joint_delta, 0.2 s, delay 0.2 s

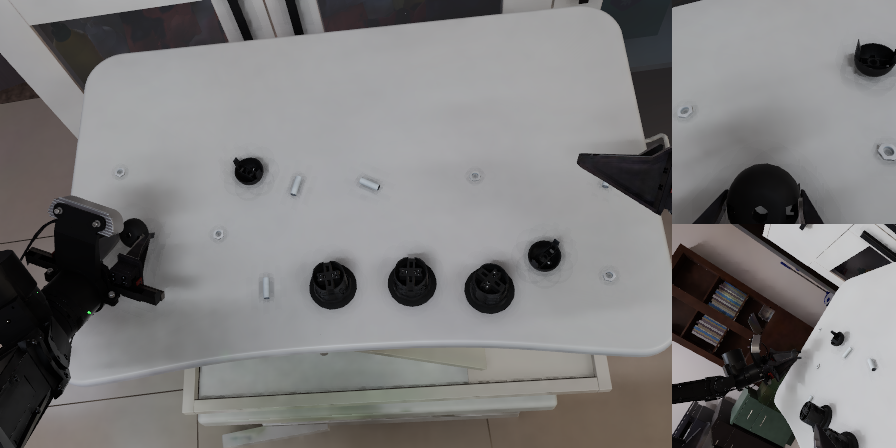R joints 4 96 46 65 -72 71, 357 -124 179, 28 96 4, 49 -11 -86, 49. L joints 32 78 33 13 41 33, 343 383 43, 83 -25 -50, -31 -95 -3, 35. Camera 0 11 849, 40 14 -90, 5 -99 -13

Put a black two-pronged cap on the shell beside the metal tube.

R500500500500500500501 L392378541279431554465
